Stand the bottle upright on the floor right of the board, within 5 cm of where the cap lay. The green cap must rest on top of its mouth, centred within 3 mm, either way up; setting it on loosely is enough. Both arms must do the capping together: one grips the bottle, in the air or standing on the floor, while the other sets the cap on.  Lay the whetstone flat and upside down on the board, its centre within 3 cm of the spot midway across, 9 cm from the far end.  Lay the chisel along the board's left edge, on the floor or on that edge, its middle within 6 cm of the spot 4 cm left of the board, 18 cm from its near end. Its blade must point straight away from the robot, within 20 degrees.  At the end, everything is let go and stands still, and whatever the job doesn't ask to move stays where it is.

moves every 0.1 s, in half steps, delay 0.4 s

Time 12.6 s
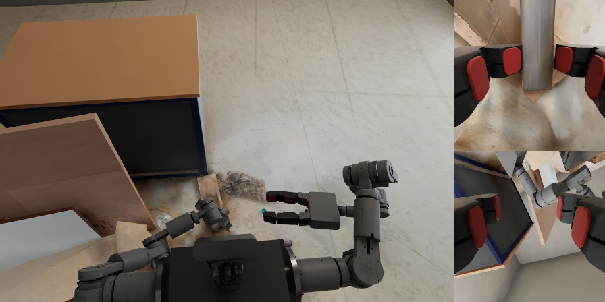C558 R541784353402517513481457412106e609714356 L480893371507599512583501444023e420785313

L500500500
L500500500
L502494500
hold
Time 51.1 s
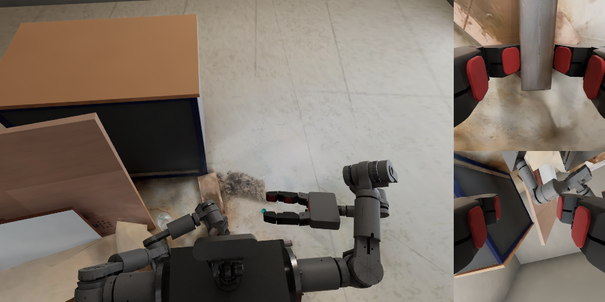C558 R541784353402517513481457412106e609714356 L477899361504600505581500441026e420785313

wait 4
L502496500
L502494500
L500490500
L498484500
L500478500
L500476500
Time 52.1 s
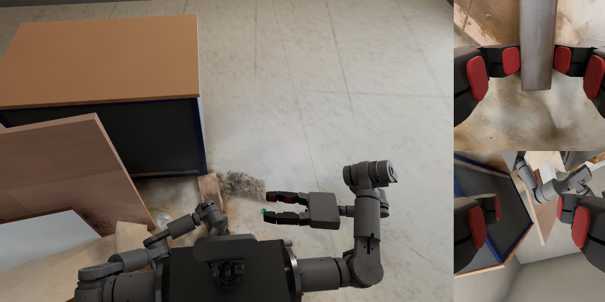C558 R541784353402517513481457412106e609714356 L478898362504600505581500441026e420785313

L500474502
L498472500
L498482500
L500486500
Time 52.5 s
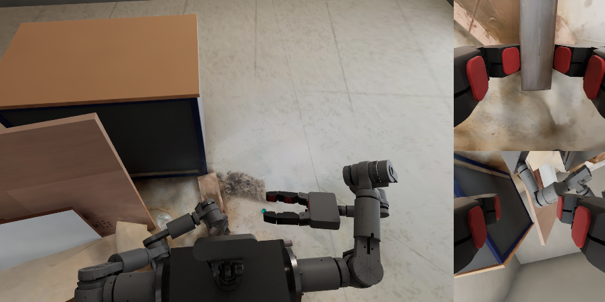C558 R541784353402517513481457412106e609714356 L478895362504600505581500441026e420785313

L500482500
L500484500
L500490500
L500496500
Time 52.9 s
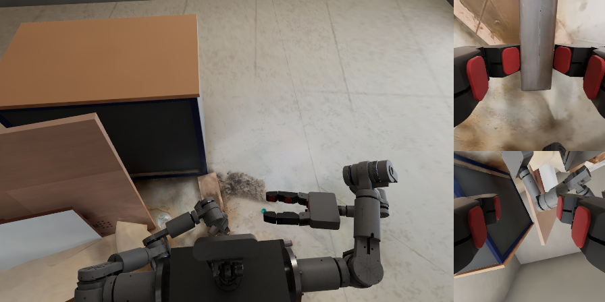C558 R541784353402517513481457412106e609714356 L478890362504600506581500441026e420785314

hold
hold
hold
L500500498e500500502
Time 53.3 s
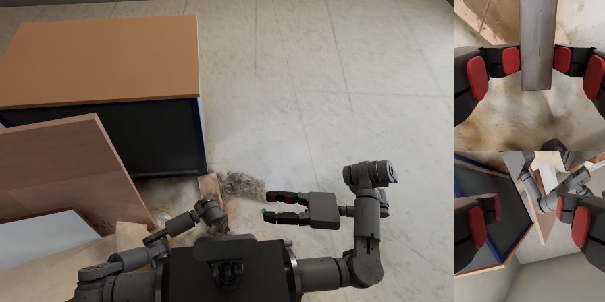C558 R541784353402517513481457412106e609714356 L477887362503600506581500441026e420784314

L499498492496504498490e498496506
L497496486490510495490e493492511
L500492480485514493490e492486519
L506484474481518488490e490482523
L514474471479522484490e486478527
L522462470480524478490e481476531
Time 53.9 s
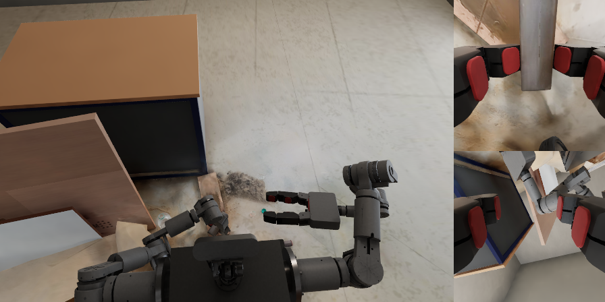C558 R541784353402517513481457412106e609714356 L478887361505600503580498440026e419784315

L534446471480526472490e478474530
L546428474483528467490e478470530
L560408483485528459490e475468532
L567392487490528453490e476468530
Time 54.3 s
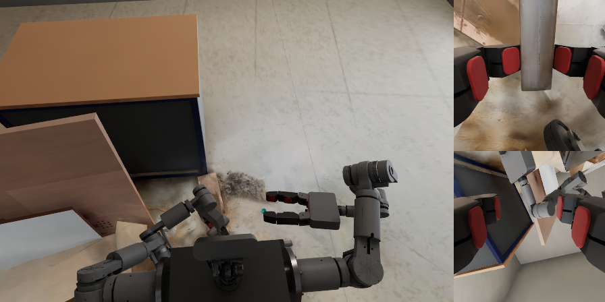C558 R541784353402517513481457412106e609714356 L479883355513598488570482430026e417780320

L575370496494528447490e476466528
L576354504498526446490e478464528
L571346510504524444490e478464524
L567336513508522444490e478468522
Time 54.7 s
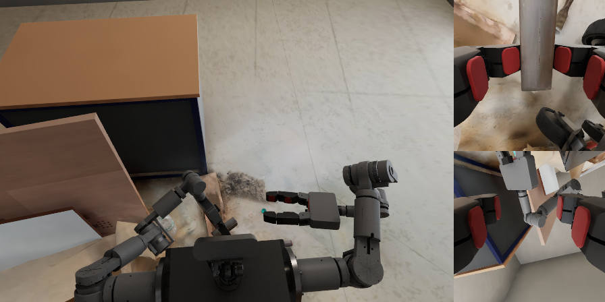C558 R541784353402517513481457412106e609714356 L490867350534589472546458422026e412773326

L559336517510518447490e482468519
L549344518514516451490e483472517
L537358517514512455490e485476513
L527380514513510463490e487480511
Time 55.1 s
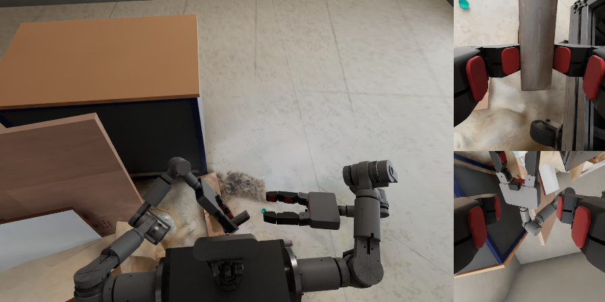C558 R541784353402517513481457412106e609714356 L505837351560571463510447416026e408766332

L517408511510506473490e491484507
L509446507505504484490e496490504
L504480502500502494490e500496502
hold
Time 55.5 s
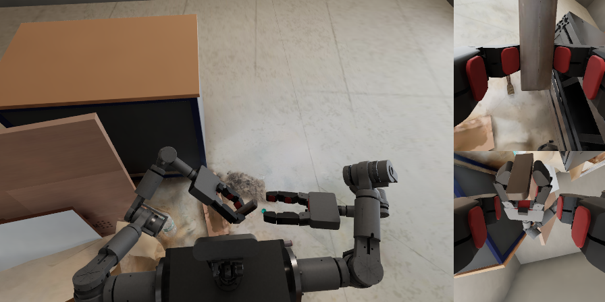C558 R541784353402517513481457412106e609714356 L514806355577551461484456412026e405760335

hold
hold
hold
R475510506504498502500e486508503
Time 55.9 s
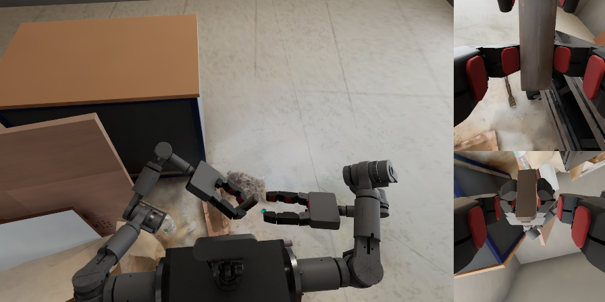C558 R541784353402517513481457412106e608714356 L516797356580545460478460411026e404758336

R426524516507494507500e463526509
R414526517509494509500e457532509
R455514508506498504500e478518504
R492504501
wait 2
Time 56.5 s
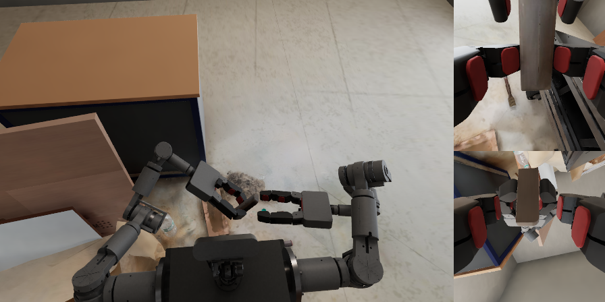C558 R532787355402514511485459410106e605716356 L516797356580545460478460411026e404758336

hold
R494498502
R488498503
R488498505
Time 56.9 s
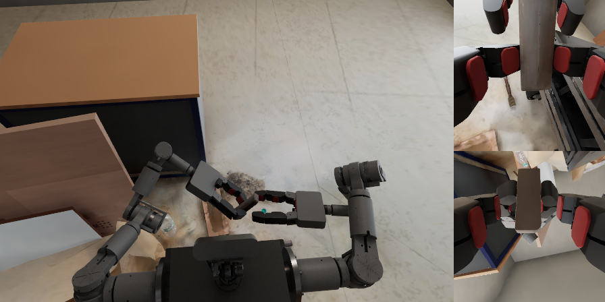C558 R529789355401513510485460409106e602718357 L516797356580544460478460411026e404758336

R488498503
R490498503
R492498503
R492498501
R492498501
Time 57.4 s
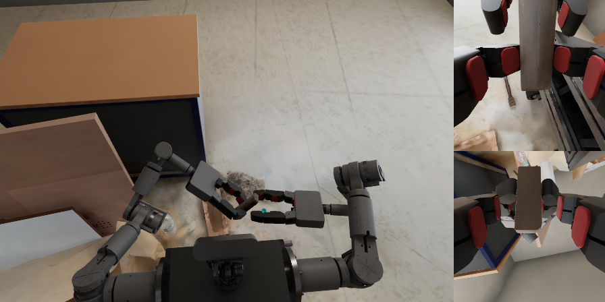C558 R527788356401513510485461409106e601717357 L516797356580544460478460411026e404758336

R494498502
R496498502
R494500502
R494500502
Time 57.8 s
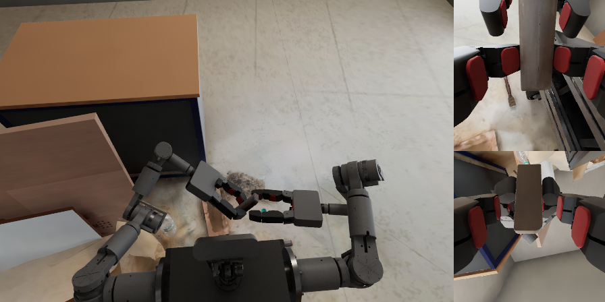C558 R525788357401513510485461409106e600717357 L516797356580544460478460411026e404758336

R494500502
R496500502
R496500500
R496500500498500500460
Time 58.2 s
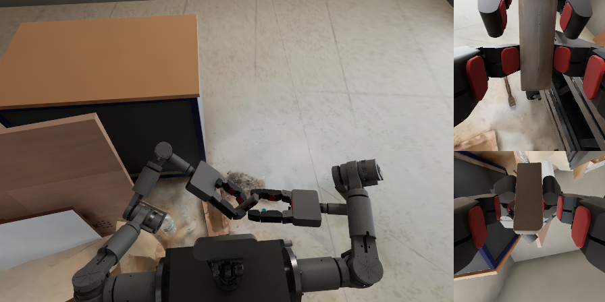C558 R524788357401513510485461409106e599716357 L516797356580544460478460411026e404758336

R496500500500500500460
R496500502500500500460
R496500500500500500460
R496502500500500500461
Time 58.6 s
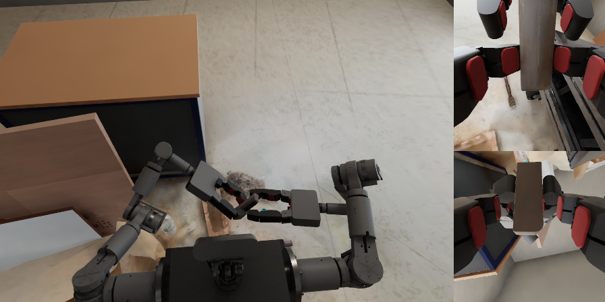C558 R523788357401513510485460409084e599716357 L516797356580544460478460411025e404758336

R496502502498500500477 L498500500502500500487
R498500502498500500479 L498502500502500500486
R498500500498500502479e490508501 L500502498500500500486
R496502500498500502479e488510501
